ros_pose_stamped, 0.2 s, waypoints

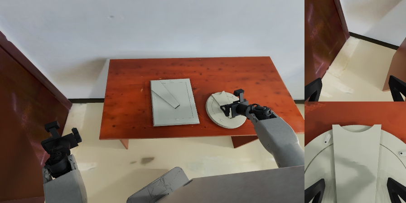R 309 -564 48, 65 -11 -75, -20 -98 -3, 85. L 551 270 149, 80 4 -60, -5 -99 -13, 89. Base. Head -30 63. Camera 185 22 823, 41 -24 -88, -49 -87 1
right_pose: {position: {x: 0.3087, y: -0.5642, z: 0.0479}, orientation: {x: 0.930, y: -0.099, z: 0.353, w: 0.023}}
right_gripper: {position: 0.0848}
left_pose: {position: {x: 0.5511, y: 0.2701, z: 0.1494}, orientation: {x: -0.894, y: 0.049, z: -0.443, w: 0.046}}
left_gripper: {position: 0.0891}
base: {forward: 0.0000, left: 0.0000, turn_left: 0.000}
head: {pan: -0.516, tilt: 1.098}

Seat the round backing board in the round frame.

right_pose: {position: {x: 0.2958, y: -0.5654, z: 0.1116}, orientation: {x: 0.928, y: -0.098, z: 0.360, w: 0.021}}
right_gripper: {position: 0.0900}
left_pose: {position: {x: 0.5513, y: 0.2698, z: 0.1495}, orientation: {x: -0.894, y: 0.049, z: -0.443, w: 0.047}}
base: {forward: -0.0005, left: -0.0001, turn_left: -0.001}
head: {pan: -0.511, tilt: 1.086}
